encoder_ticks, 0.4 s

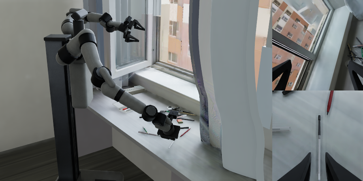R joints -38 43 -40 -51 15 -11 -64, 514 -307 40, 19 59 -79, 95 -31 -1, 22. L joints -140 99 -113 -144 70 34 12, 316 175 474, 93 -14 -34, -34 -70 -63, 89. Camera 469 -1758 822, -9 94 -34, 100 9 0
1612,2534,1589,1471,2213,1924,1320,22,456,3176,765,405,2840,2431,2179,89

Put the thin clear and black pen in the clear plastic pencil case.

1626,2456,1629,1527,2152,1926,1335,22,456,3176,765,405,2840,2431,2179,89
